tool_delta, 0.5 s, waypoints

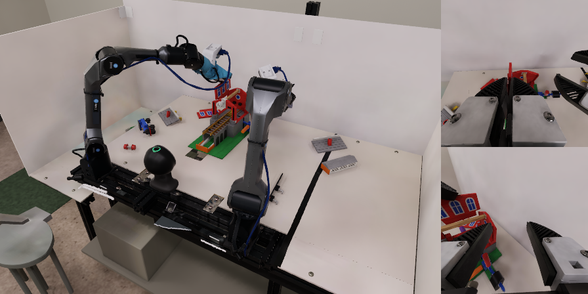R 163 505 1137, -17 25 95, 94 -25 23, 70. L 6 487 1172, 45 60 66, 84 -3 -54, 5. Camera 840, 0 57 82, 100 0 0

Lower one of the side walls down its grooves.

R500500500500500500499 L495497503502497500495
